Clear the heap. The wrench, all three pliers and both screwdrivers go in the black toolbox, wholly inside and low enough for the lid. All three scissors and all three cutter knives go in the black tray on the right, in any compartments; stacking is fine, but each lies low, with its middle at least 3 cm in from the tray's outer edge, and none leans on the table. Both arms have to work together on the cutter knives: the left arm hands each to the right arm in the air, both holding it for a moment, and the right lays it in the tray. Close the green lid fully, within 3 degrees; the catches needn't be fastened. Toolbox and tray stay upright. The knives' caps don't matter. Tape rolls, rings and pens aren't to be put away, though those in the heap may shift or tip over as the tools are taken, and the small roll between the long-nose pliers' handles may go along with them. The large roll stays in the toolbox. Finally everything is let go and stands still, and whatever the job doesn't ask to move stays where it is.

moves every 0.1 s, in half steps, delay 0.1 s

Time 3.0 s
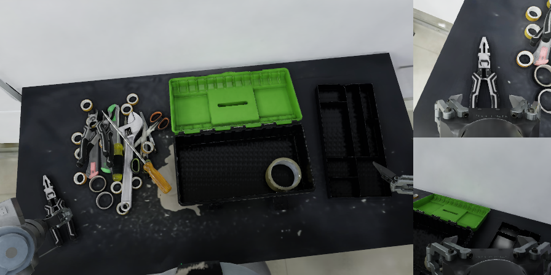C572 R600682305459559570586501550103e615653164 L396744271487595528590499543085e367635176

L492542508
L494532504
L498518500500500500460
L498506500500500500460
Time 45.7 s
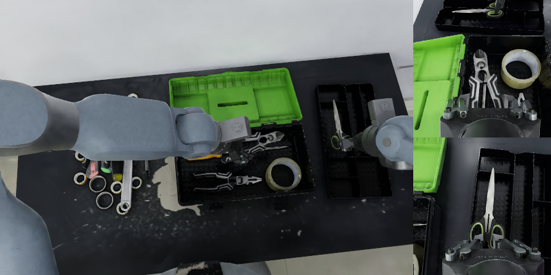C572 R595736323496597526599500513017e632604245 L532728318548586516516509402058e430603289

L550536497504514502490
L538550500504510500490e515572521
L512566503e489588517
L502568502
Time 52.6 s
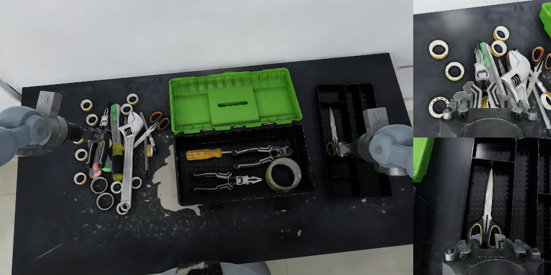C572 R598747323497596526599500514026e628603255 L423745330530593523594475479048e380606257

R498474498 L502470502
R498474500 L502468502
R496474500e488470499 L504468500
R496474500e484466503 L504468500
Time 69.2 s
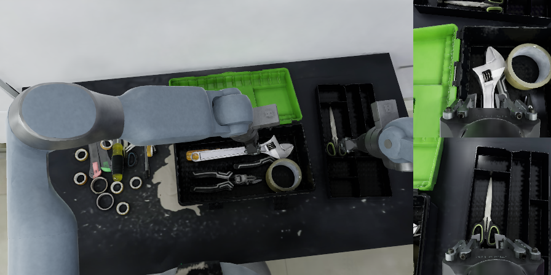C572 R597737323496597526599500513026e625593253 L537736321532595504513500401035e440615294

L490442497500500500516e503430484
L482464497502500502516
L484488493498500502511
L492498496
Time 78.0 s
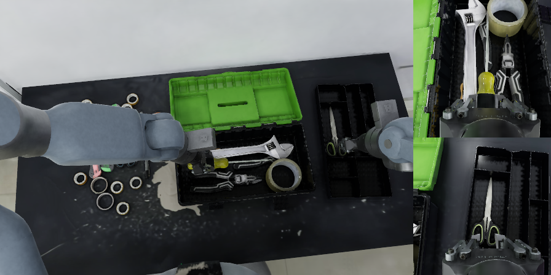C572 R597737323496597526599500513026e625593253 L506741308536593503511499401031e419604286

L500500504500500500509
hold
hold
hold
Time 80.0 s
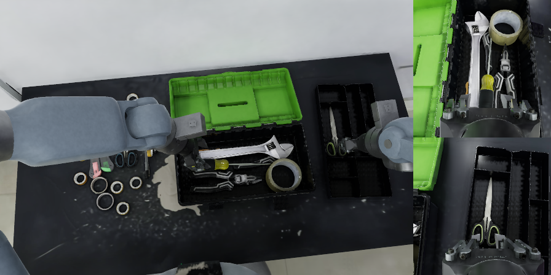C572 R597737323496597526599500513026e625593253 L501726309540592501516494401055e410596279

L450500543483472483500e459516482
L452500541483472483500e463516484
L450500541481472485500
L452498543481472483500
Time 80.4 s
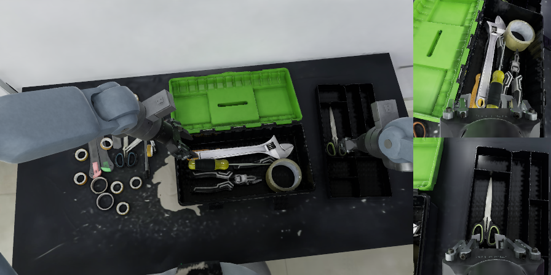C572 R597737323496597526599500513026e625593253 L491726317552585496534475409055e400601275

L452500543481470483500
L452502541481470485500
L454506539481472485500
L458508542481472485500
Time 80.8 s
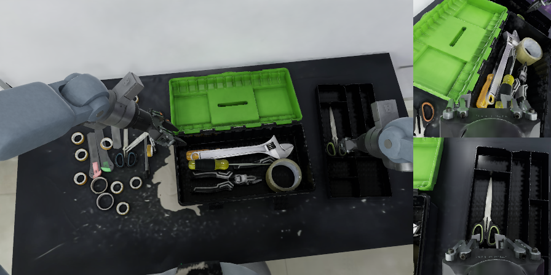C572 R597737323496597526599500513026e625593253 L483725323562578496546459421055e394606272

L460516542481472485500
L464518542483472485500
L468524542481472485500
L473526545481472483500e507540516
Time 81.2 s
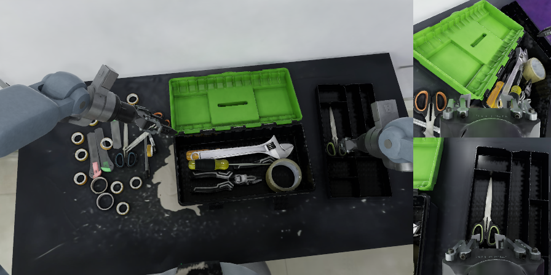C572 R597737323496597526599500513026e625593253 L476727331572570498554443438055e391614272

L477534547481472485500e513542521
L480538541483476487500
L486528527490486491500
L491524524492488494500
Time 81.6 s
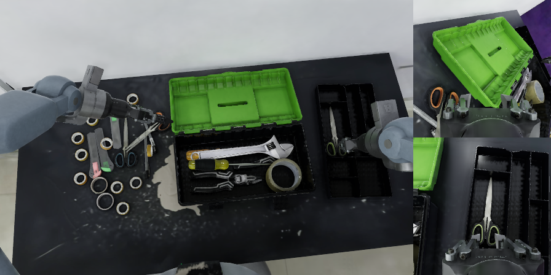C572 R597737323496597526599500513026e625593253 L473733338579561503556430457055e392623275

L497518526492486494500
L495522520492488496500e515518515
L495516516492492496500e519512515
L495516514494494496500
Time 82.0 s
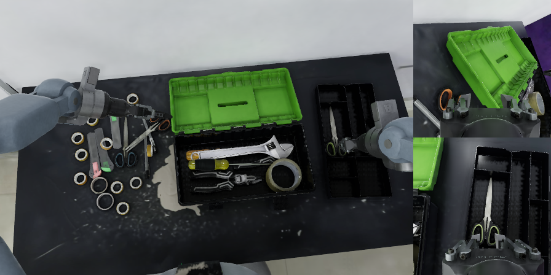C572 R597737323496597526599500513026e625593253 L472736342582557506556424466055e393627277

L493512510498494498500
L498510506498496500500
L500506508498496498500e512502509
L498510508496496498500e515504511
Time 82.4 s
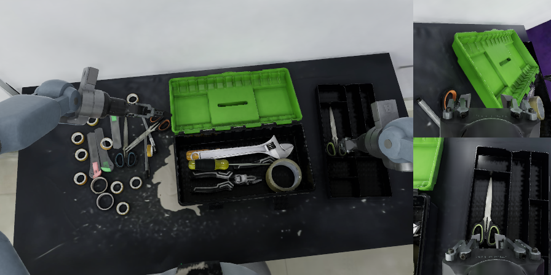C572 R597737323496597526599500513026e625593253 L472738344583556508555422470055e395629278

L496512508496496498500
L495512510498494498500
L498510506
L498502504
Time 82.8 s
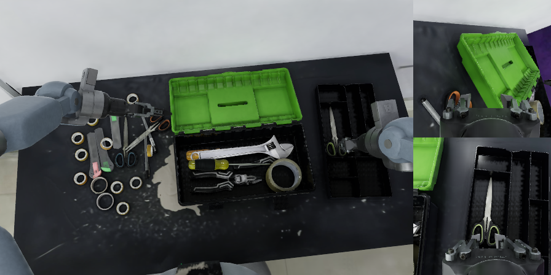C572 R597737323496597526599500513026e625593253 L471740345583555509555421473055e397631279

L498500504e508496506
Le508496506
hold
hold
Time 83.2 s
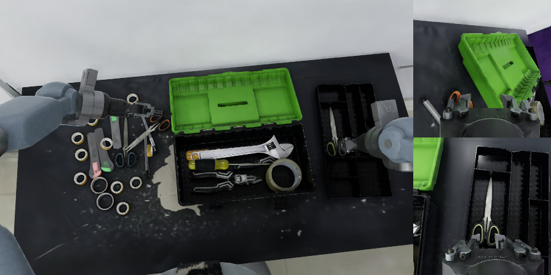C572 R597737323496597526599500513026e625593253 L471740345583555509555421474055e398631280

hold
L518510505
L538520506
L552528503
L554532503
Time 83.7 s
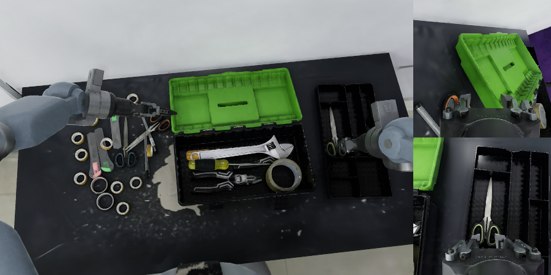C572 R597737323496597526599500513026e625593253 L476743347583555509555421473055e400632281

L537510510508506498500
L521490517516510499500e525498515
L500466528526514499495e516482509
L498448528532520500495
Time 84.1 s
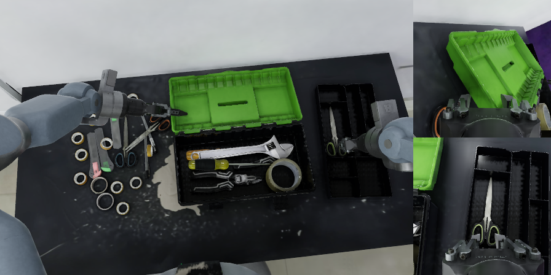C572 R597737323496597526599500513026e625593253 L482744348584554509553423464055e405634284

L497436526534520498495
L499438518534520498500
L500436508534520498500
L500436500534518498500
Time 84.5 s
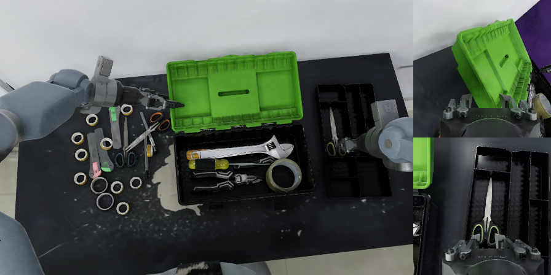C572 R597737323496597526599500513026e625593253 L481733352585552509546436438050e404628284

L501436490534518498500
L503438482534520498500
L503442474534520498500
L504444468534518498500
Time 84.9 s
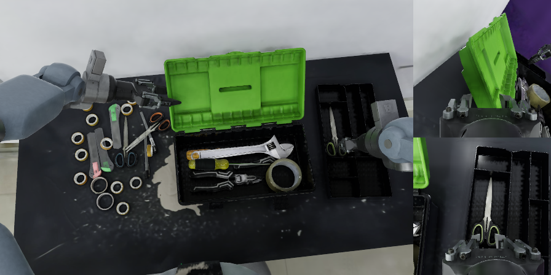C572 R597737323496597526599500513026e625593253 L481721350587549510535455418050e400619281

L504448458532518498495
L507452452532518498495
L507458446534518498495
L509464440534518498500
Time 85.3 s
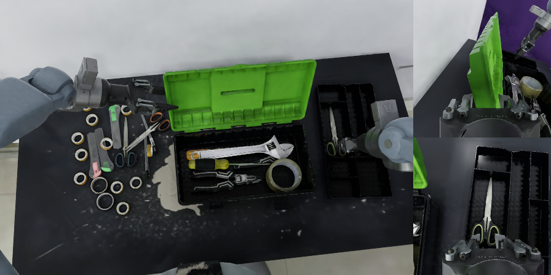C572 R597737323496597526599500513026e625593253 L480711343588546511523478405046e395611275

L510472434532518498500
L512478433532518498500
L512486433532516496500e456504458
L514492431532516494500e448518455
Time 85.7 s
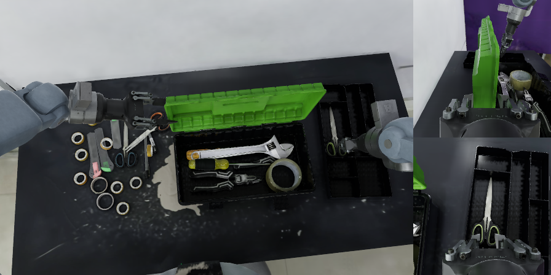C572 R597737323496597526599500513026e625593253 L482705331590543511510505401044e390605268

L516500431532514494507
L520506431534516494507
L516512433534514494507e454546459
L512520437532512494500e443566449
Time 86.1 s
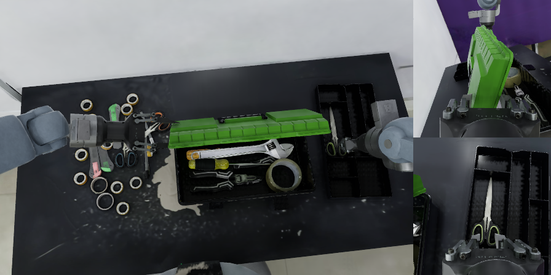C572 R597737323496597526599500513026e625593253 L484706317592537511498532405050e382609261

L513526443533510492505
L515528445535512492500
L513534449534512494500e468574460
L512534459530508494500e472574462
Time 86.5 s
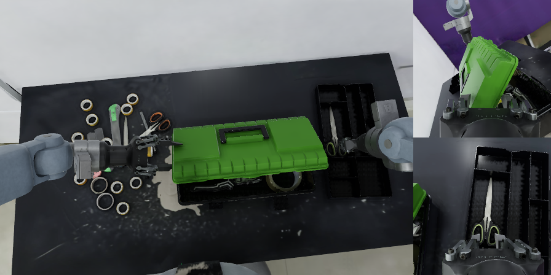C572 R597737323496597526599500513026e625593253 L486714304594531510489559420056e373623253

L509522474518504493500
L507520480516504495500
L505520484518504497500
L503522486514502497500
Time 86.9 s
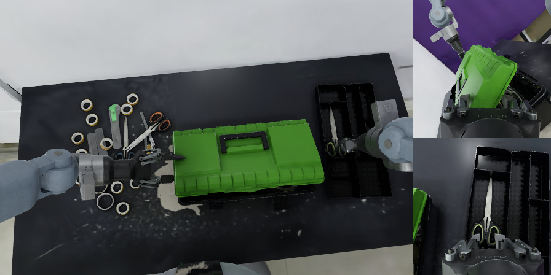C572 R597737323496597526599500513026e625593253 L487719299596527511489570430057e371633248

L503520488512502499500
L501518490510502499500
L500510494
L500508494502502498500e509492519
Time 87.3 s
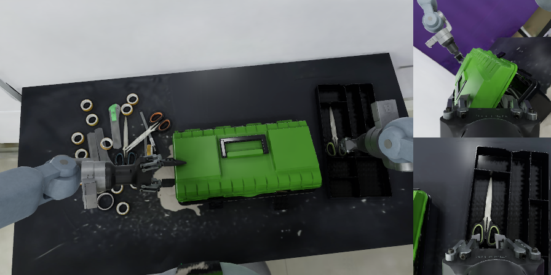C572 R597737323496597526599500513026e625593253 L487722298596525512488575435058e370636248

L502510494504502500500e511490523
L500512492506502500500
L502512492506502500500
L502512492504502498500e509498517
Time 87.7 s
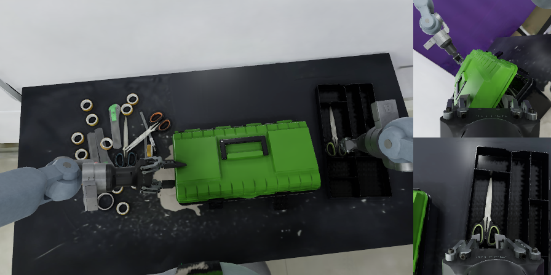C572 R597737323496597526599500513026e625593253 L487724297596524512488578439058e372636251

L502510492504502498500e511494521
L500506494
L500504496
L502502496
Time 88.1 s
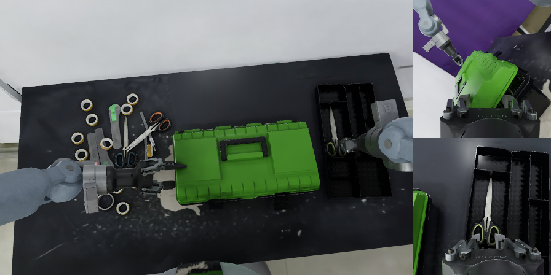C572 R597737323496597526599500513026e625593253 L487725297597523512489579440058e373636253

L502502496
L500502496
L500502496
L502502496
L502502496
L502502496
L502502496
L502502496
L500502496
L500502496
L484498495
L468494492
L456488498498494500500
L458482502496490500500e485470475
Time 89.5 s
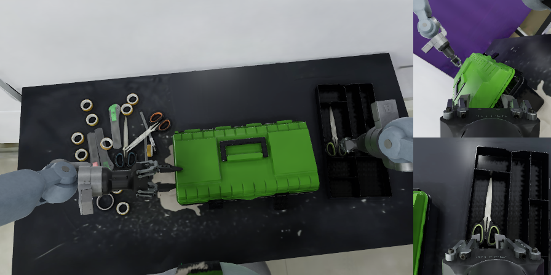C572 R597737323496597526599500513026e625593253 L483725295597523511488579440057e371634250

L466476500488480497500e484466469
L470472500484472495500
L472474494480470495500
L476474495480468495500
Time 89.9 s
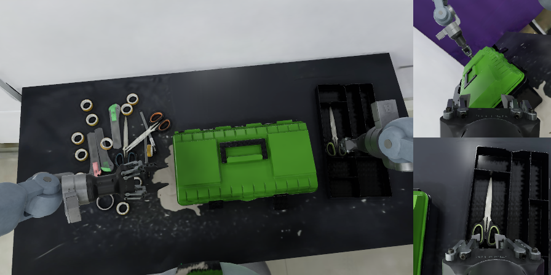C572 R597737323496597526599500513026e625593253 L475721296593524527502571430057e367629239

L478478497482468495500
L478482495480468495500
L478488497480470495500
L478490499480470493500
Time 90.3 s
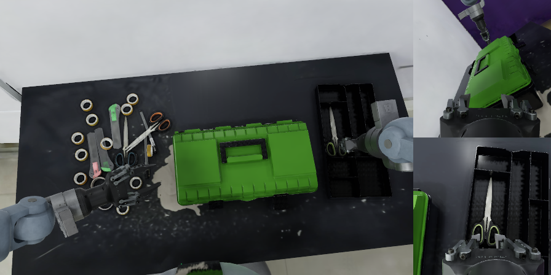C572 R597737323496597526599500513026e625593253 L469718296586527543519561423057e363627227

L476496501480468493460
L478498499482468495460
L480500499482468495461
L480500501480468495480
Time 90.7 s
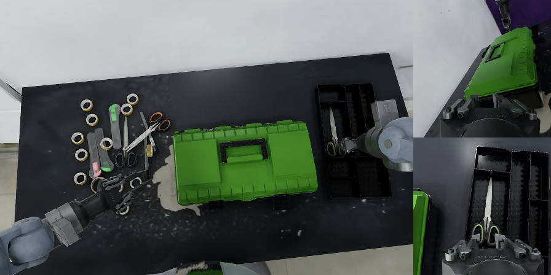C572 R597737323496597526599500513026e625593253 L464719296575531558539549422020e361628212

L480504499480468495493
L480504501482468493500
L480506501482468493500
L478508501480468495500
